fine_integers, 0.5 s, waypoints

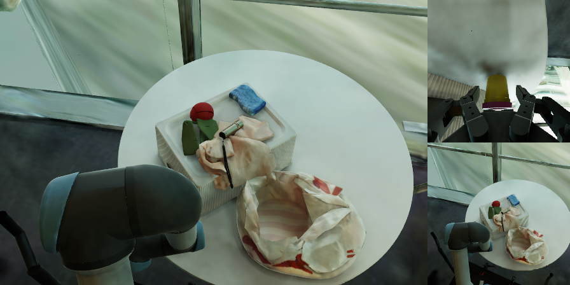R 464 397 32, 71 26 -66, -34 94 0, 66. Camera -9 -14 1034, 55 21 -81, 36 -93 0
46392,39735,3178,-4033,22639,1788,6599

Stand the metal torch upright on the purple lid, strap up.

43656,38631,10247,-4278,22670,1730,6607
